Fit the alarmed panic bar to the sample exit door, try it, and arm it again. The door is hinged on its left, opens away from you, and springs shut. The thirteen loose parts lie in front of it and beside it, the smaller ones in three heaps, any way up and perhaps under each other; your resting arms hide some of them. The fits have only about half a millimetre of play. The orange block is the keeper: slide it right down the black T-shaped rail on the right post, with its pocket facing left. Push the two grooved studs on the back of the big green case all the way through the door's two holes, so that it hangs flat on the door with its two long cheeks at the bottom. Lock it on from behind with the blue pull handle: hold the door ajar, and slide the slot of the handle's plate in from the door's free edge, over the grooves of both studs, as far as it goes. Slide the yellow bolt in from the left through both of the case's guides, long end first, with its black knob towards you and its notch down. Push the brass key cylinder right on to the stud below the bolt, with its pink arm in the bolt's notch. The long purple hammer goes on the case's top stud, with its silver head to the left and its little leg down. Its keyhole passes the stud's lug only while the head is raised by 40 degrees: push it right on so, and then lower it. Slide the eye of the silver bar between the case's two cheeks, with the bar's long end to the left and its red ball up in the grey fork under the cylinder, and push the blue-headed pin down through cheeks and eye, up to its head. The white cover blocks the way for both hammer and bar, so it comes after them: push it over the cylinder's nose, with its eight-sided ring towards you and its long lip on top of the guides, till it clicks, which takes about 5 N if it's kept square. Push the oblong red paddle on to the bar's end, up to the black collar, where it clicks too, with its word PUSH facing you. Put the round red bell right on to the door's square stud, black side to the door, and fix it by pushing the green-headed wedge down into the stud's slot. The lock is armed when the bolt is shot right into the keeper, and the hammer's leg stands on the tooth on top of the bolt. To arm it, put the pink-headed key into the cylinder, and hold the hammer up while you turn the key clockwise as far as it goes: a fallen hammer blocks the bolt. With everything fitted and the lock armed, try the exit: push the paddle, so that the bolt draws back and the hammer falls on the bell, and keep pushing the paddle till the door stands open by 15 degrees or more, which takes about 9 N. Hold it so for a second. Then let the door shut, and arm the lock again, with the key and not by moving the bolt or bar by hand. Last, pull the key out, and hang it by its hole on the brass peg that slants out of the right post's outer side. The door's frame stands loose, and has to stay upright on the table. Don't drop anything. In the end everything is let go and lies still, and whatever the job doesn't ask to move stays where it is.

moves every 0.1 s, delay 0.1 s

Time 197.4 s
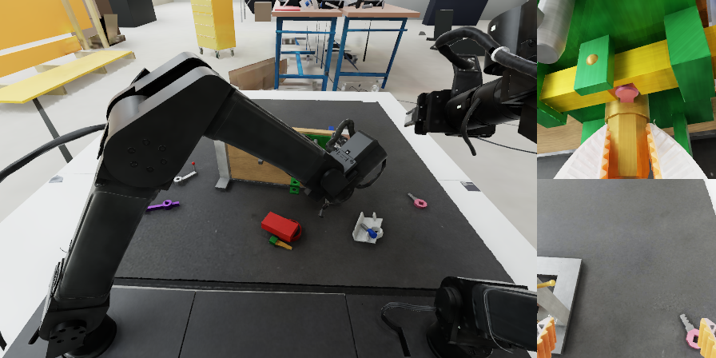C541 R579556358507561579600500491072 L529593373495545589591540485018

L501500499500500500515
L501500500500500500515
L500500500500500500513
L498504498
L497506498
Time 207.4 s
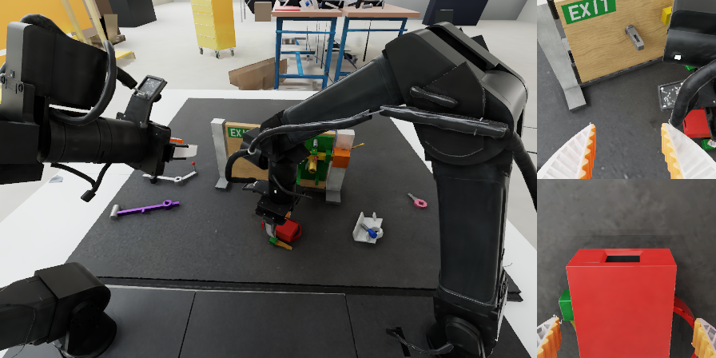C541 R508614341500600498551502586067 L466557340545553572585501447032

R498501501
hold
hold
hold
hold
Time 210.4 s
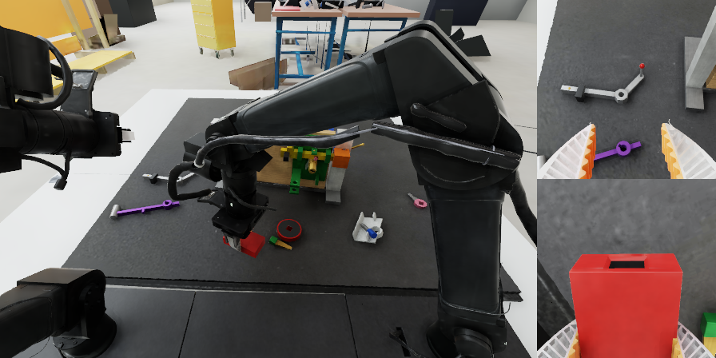C541 R487607326496600498546503589042 L433557350502553585600501496032

R491529504501502503490 L501499503
R494526502501502501490 L501499503
R495520502500502501490 L501499503
R495513502 L500498502
R495509502501502501490 L500498501
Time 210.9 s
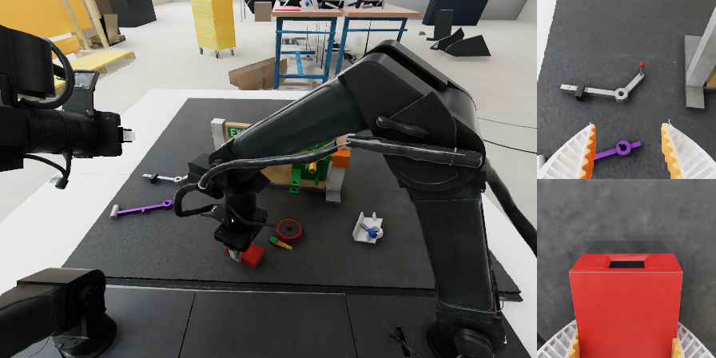C541 R487618325498600498547503588042 L433557351502554584600501496032

R496506501
R496504501500502500490
R497502501
R496501501
R496500501
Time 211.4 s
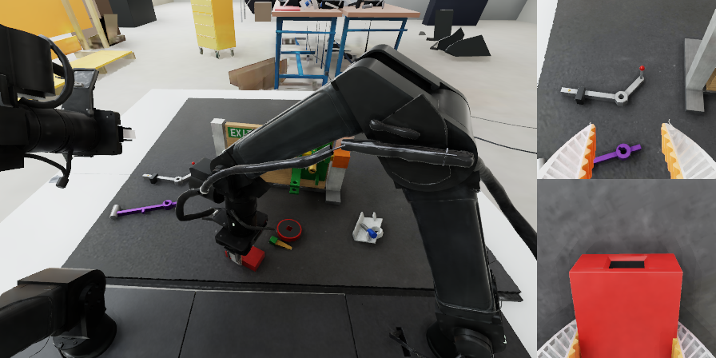C541 R488619325498600498547503588042 L433557351503553585600501496032

R496500501
R496500501
R496500501
R496500501
R496500501
R497500501
R498500501
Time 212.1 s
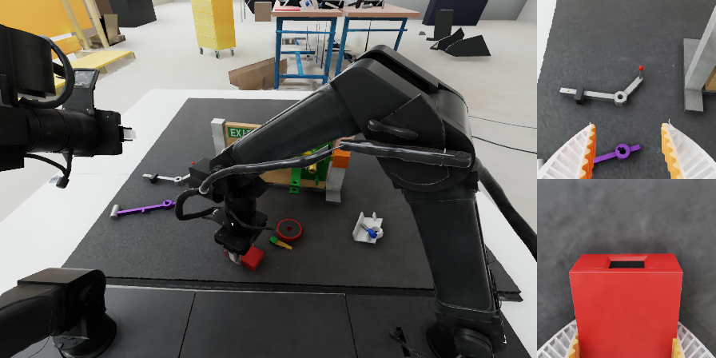C541 R487619325498600498549503587042 L433557351503553585600501496032

hold
hold
R499500500500499501527
R499500500500499501527
R499499500501499501520
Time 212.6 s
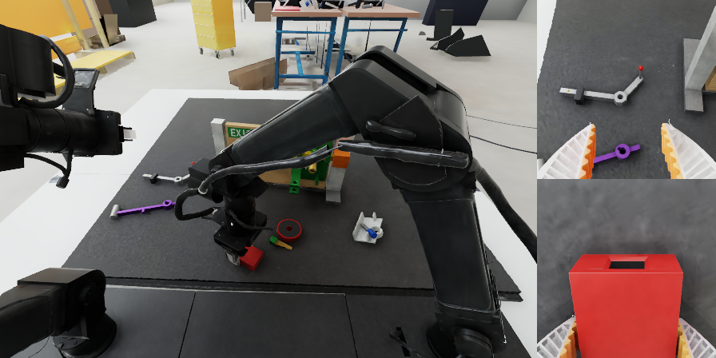C541 R487620325498600497549503587058 L433557351503553585600501496032

R499497500
R499496500
R501496500
R501496501
R501496500
R502496500
R501497500
R501497500
R501496501
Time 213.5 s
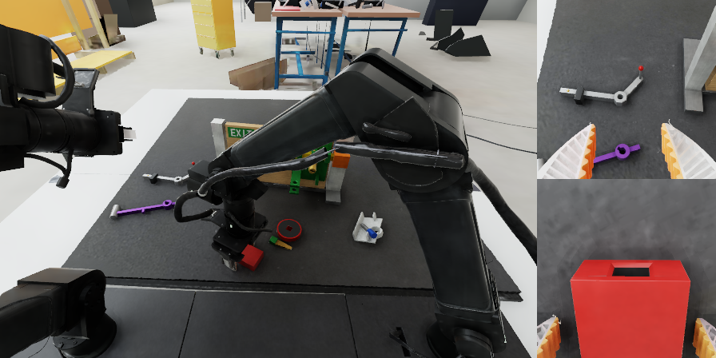C541 R487620325498600498548503587068 L433557351503553585600501496032

R500496501
R500497501
hold
hold
hold
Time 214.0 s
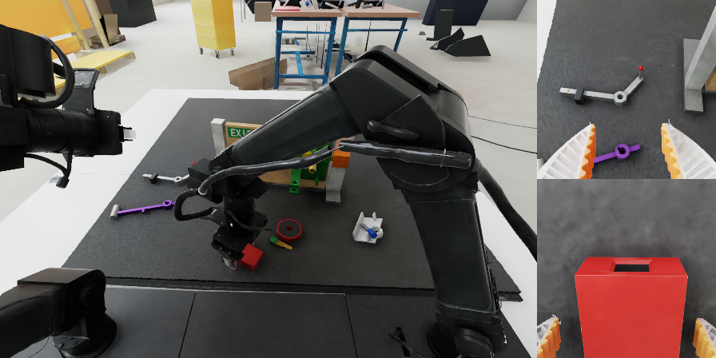C541 R486619325497600498548503588068 L433557351503553585600501496032

hold
R505496498498501498516
R511491497497501495516
R511479497497502495509
R510468498497503495500
R503462506501508499500
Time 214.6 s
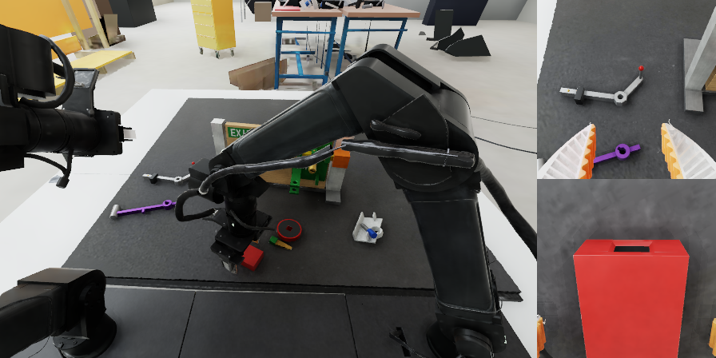C541 R488618324500600496548503588084 L433557351503553585600501496032

R498461514505513503500
R508472523509528505500
R517482533511542506500
R533492537513553506500
R542499538514559507500
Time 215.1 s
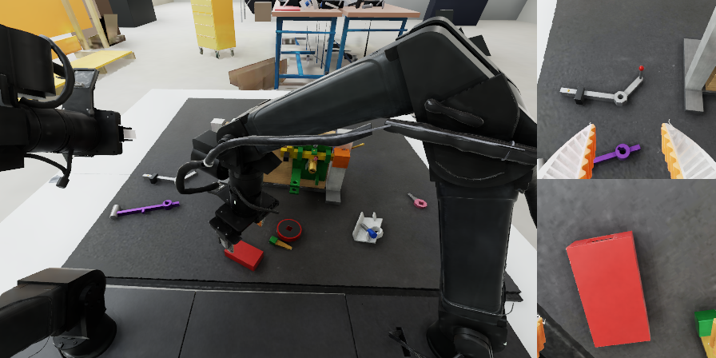C541 R490606329493600504567501574084 L433557351503553585600501496032

R545501533514557507500
R543499530514555508500
R535499524512545507500
R531500519510536506500
R521501513507524503500
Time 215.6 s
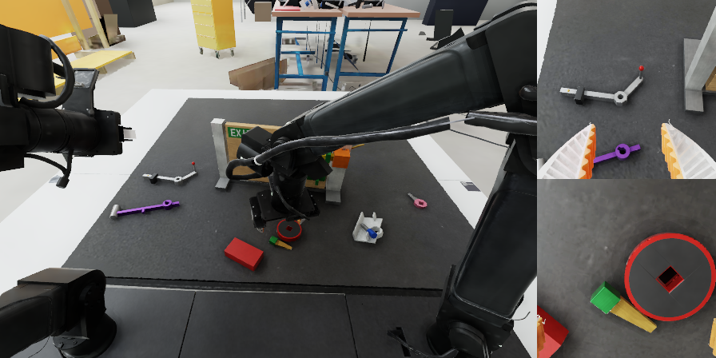C541 R509607336495598520598500522084 L433557351503553585600501496032

R515501508504515501500
R507500508503509500500
R505500508503506500500
R504500508503505499500
R504500507503505499500
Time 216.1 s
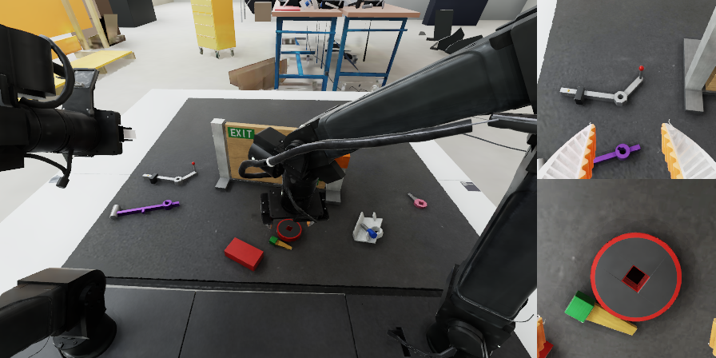C541 R513607337496597522600502509084 L433557351503553585600501496032

R504500507503505499500
R504500507503504499500
R503500506502503499500
R502500504
R501501502
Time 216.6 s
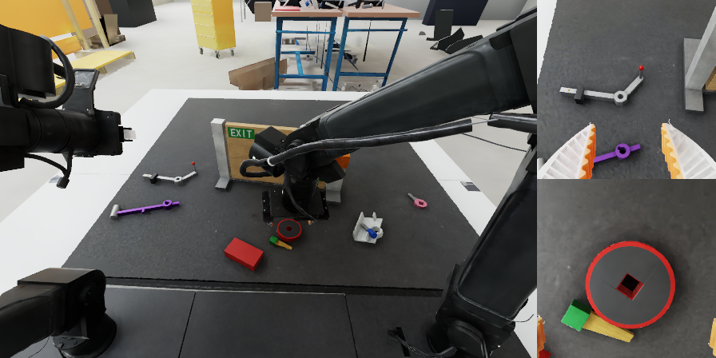C541 R514607338497597524600501506084 L433557351503553585600501496032

hold
hold
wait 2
R498504503501504501500
R495507506501507502500
R494514508501509502500
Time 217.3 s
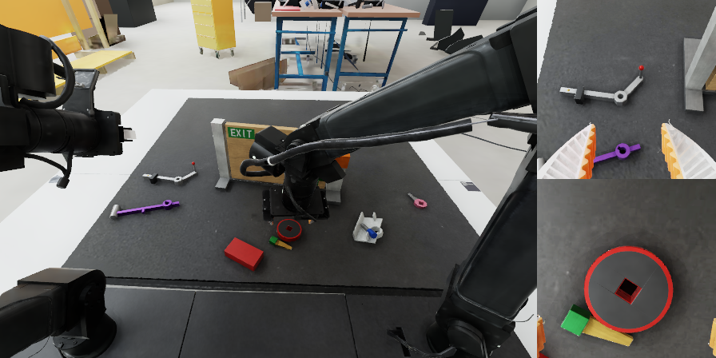C541 R514607339497597526600502504084 L433557351503553585600501496032

R494521509500508501500
R496524509500505501500
R497523508
R499522506
R500523504499500499500
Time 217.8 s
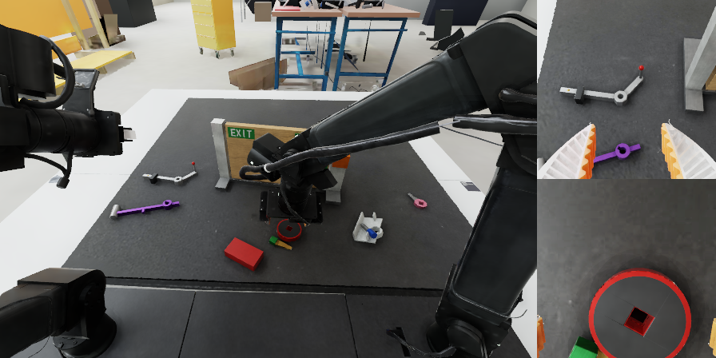C541 R512613342497596527600504497084 L433557351503553585600501496032

R502523502
R502521501498499498500
R504518498498499497500
R504515497497499497500
R504512496497499497500
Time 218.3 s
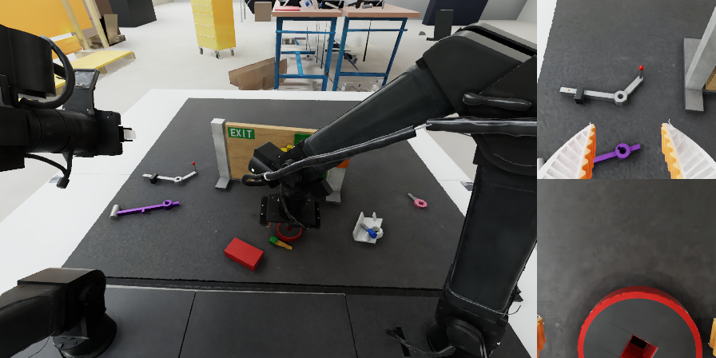C541 R512618343498596527600504495084 L433557351503553585600501496032

R504510496498499497500
R504509496498499497500
R503509496498499497500
R503509496498499497500
R503509496498499498500
R503507496498499498500
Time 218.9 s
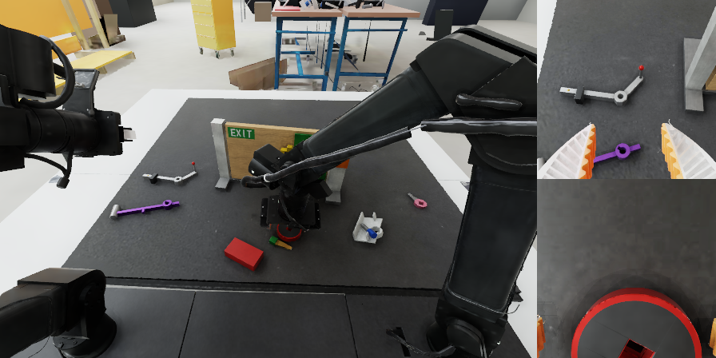C541 R513619343499596526600503495084 L433557351503553585600501496032

R502504497
R500502499
hold
hold
hold
R500500499500499500460
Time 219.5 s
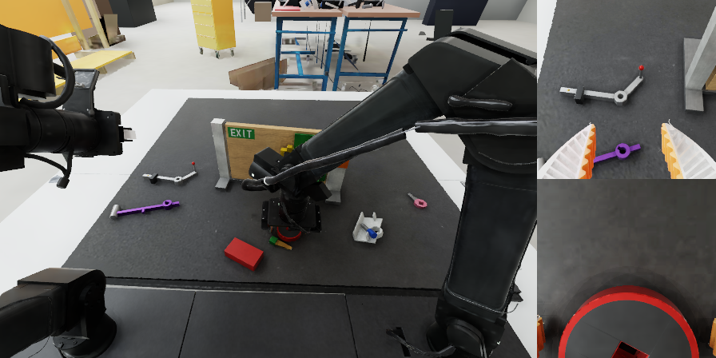C541 R513621342500597525600502495084 L433557351503553585600501496032

R500500499500499500460
R500500499499499500479
R500500499499499500486
R499500499499500500485
R499500499500500501485
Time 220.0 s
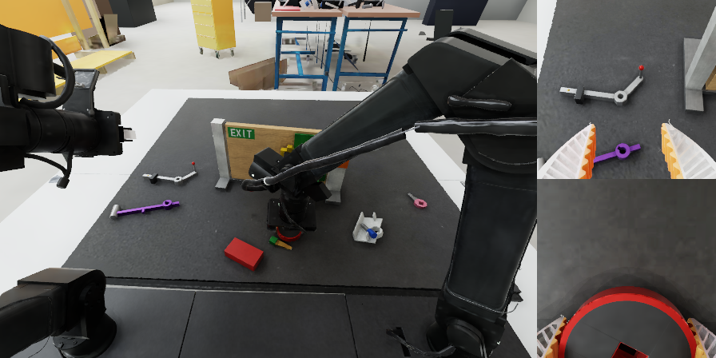C541 R513621342500597525600501496060 L433557351503553585600501496032

hold
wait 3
R503498496498500499490 L512490508506506497540
R506495494497500497490 L524481516513513493540
R506485493496500497490 L549474523521527488532
R506476492496500497490 L570468528527539483512
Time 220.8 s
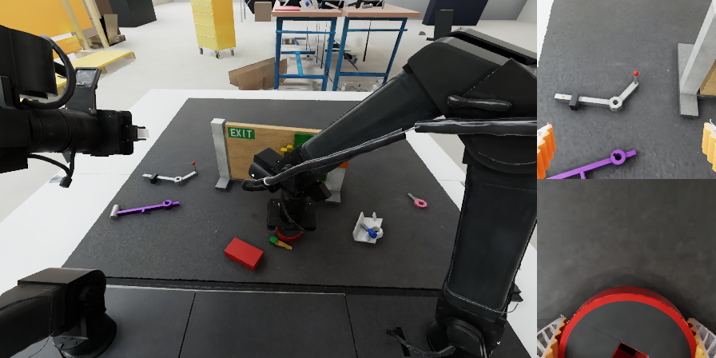C541 R513621342500597525600501496060 L435556353507550587600499492074

R499467493496501503490 L587471518528550482506
R487458498497501509490 L594472507529556482500
R467453506497504525490 L590478484529558483500
R453452511496507536490 L584480467529559484500
R448448511492510547490 L570488453525556487500
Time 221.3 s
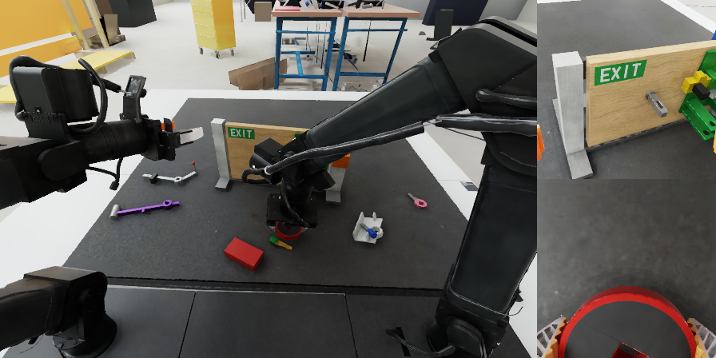C541 R512615339494598518600507495060 L464558357561525575579486440083

R443441512490510555490 L559492445523553489500
R445428511489507559490 L542497447517543491500
R451420506488504560490 L530504452512535493500
R460410501489498560490 L518504467506523496500
R468402497491494559490 L510505479502514498500
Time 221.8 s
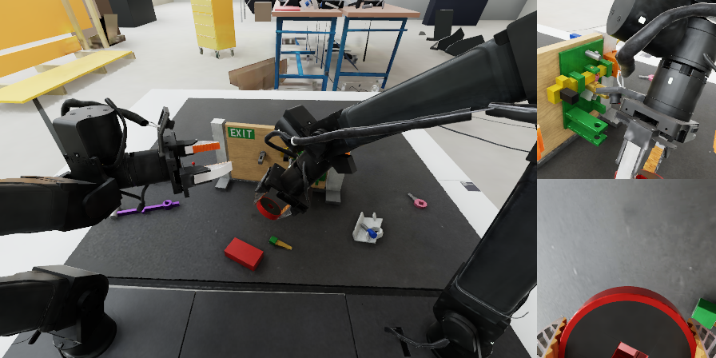C541 R498597343438578506575561475060 L483563340593507535536489407083

R481400494494490555490 L505501488501508499500
R490401491497488550490 L504501491500506499500
R498416490500488540490 L503500493500505499500
R502430489502490531490 L503500493500505499500
R502449491503492521490 L502500494500505500500
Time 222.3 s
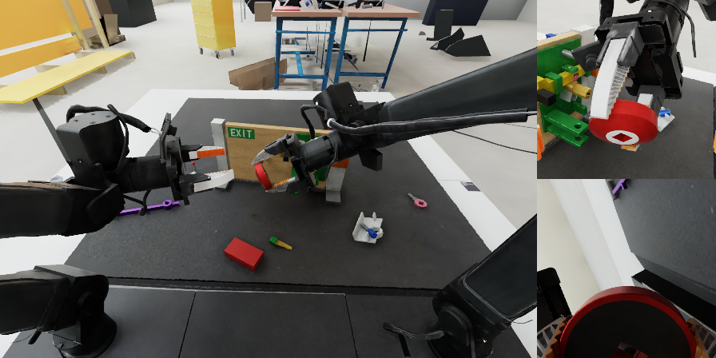C541 R496575343408540498538587469060 L484564339594506533533490406083

R502463494504495514490 L503500494500505500500
R500470496505496510490 L502500495500504500500
R500473497505497508490 L501500497
R499473497506497508490
R499473498506497508490
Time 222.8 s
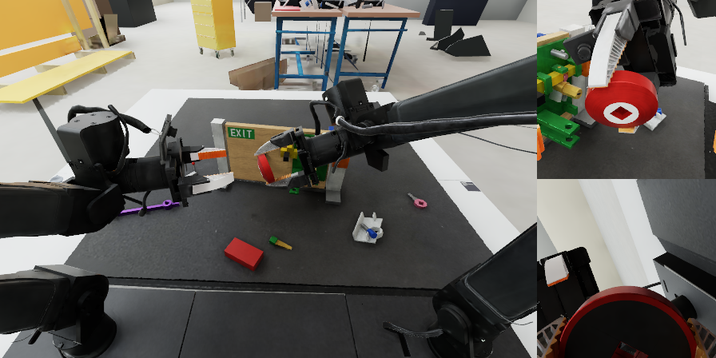C541 R497572342406535496534588467060 L484564337596506529529489405083

R499473498506497508490
R499473498506497507490
R499477498506498506490
R499484499505498504490
R499491501503499503490
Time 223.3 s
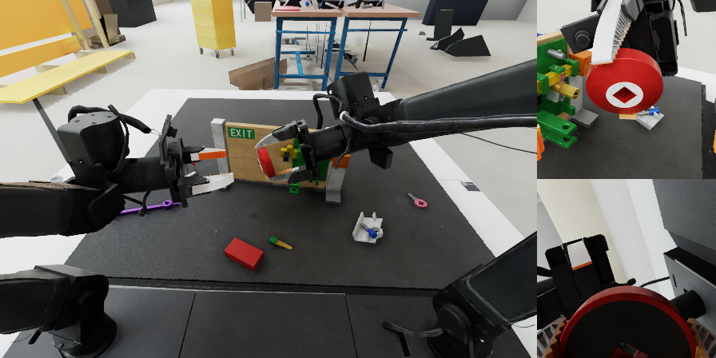C541 R497566341405529495530591472060 L484564337596506528528489405083

R499497502
R499498503
R499500502
hold
hold
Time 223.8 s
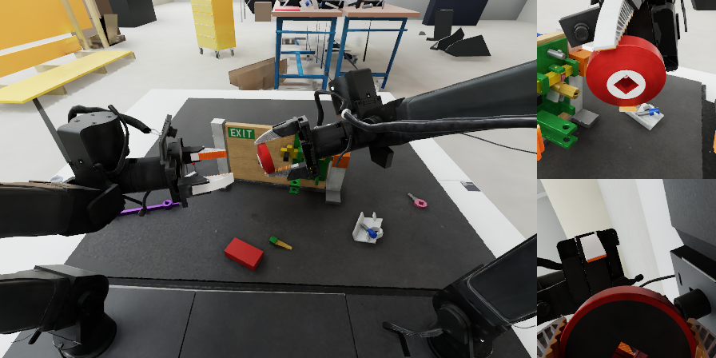C541 R497565341404528495528592473060 L484564337596506528528489405083

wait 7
L503495506503497498500
L506490510506495497500
L515490511506494496500
L520489512506494495500
L522492511504495496500
L519493512502495497500
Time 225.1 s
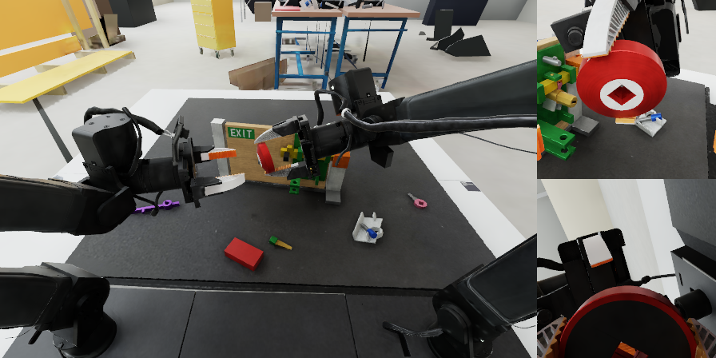C541 R497565341404528495528592474060 L490565337596505528528491404083

L517490512503496497500
L516490511502496497500
L515491511502496497500
L515492510502497496500
L513491509502497496500
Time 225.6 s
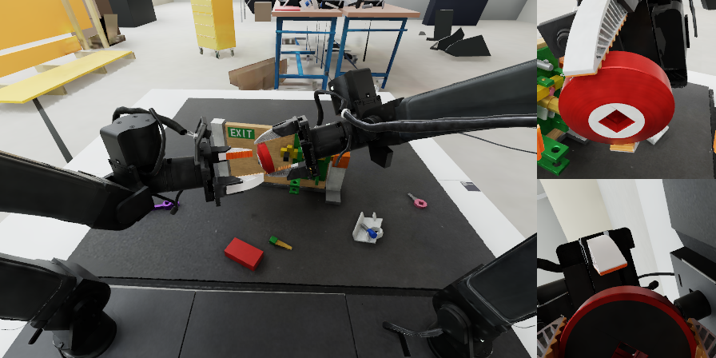C541 R497565341404528495528592473060 L497566339596506528529491405083

L512491508502498497500
L509489506502498497500
L507490505502498497500
L504493504501498497500
L502493503501498497500
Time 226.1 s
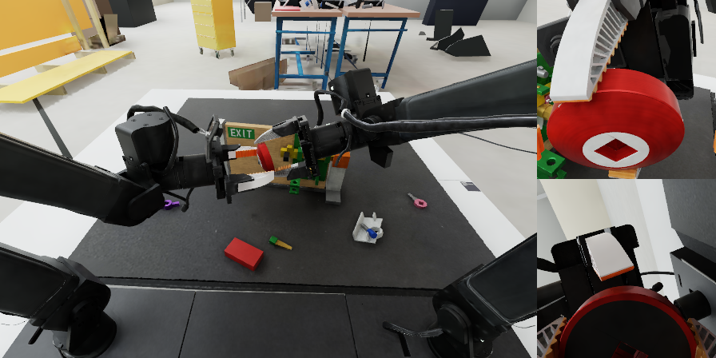C541 R497565341404528495528592473060 L501566341596506528528491404083

L501492504501498497500
L501492503501498497500
L501492503501498497500
L501492503501498497500
L501492503501499497500
